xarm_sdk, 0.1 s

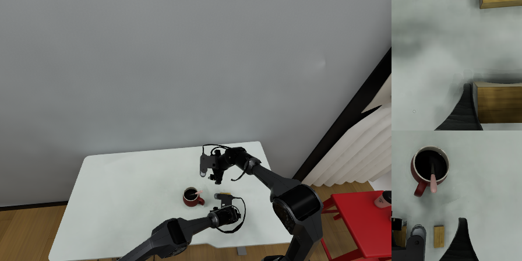R 380 -106 260, 27 34 -90, 96 -12 24, 61. L 264 -166 19, 34 -6 -94, -19 -98 0, 64. Camera -45 -29 1039, 65 -3 -76, -8 -100 -3
right.set_servo_cartesian([380.5, -106.3, 260.0, 164.9, -21.1, 88.7])
right.set_gripper_position(517)
left.set_servo_cartesian([264.2, -166.3, 19.4, -179.8, -20.1, -11.1])
left.set_gripper_position(542)

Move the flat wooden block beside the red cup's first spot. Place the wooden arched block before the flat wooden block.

right.set_servo_cartesian([380.4, -106.3, 259.9, 164.9, -21.1, 88.7])
right.set_gripper_position(524)
left.set_servo_cartesian([261.2, -165.5, 27.7, -179.8, -20.0, -11.0])
left.set_gripper_position(788)
